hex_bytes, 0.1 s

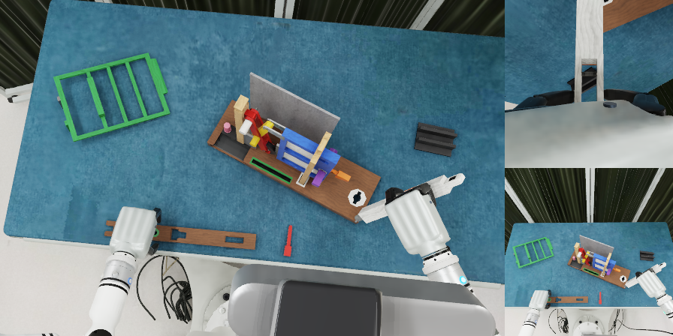R 309 923 134, 25 83 49, -67 -22 71, 27, tips -9 77 132, -8 127 138, -15 90 84, -33 89 79, -52 94 76. L -219 1081 80, 21 98 -1, 8 -1 100, 46, tips -7 60 137, -6 126 144, 6 84 87, 23 85 82, 42 91 79. Camera 1118, 0 98 21, 100 0 0

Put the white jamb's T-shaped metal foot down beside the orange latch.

8178687E67ED757772FFF8008008008008008008008008008008008008008008008008008008008008007C0800800800800800800800800800800800800800800800
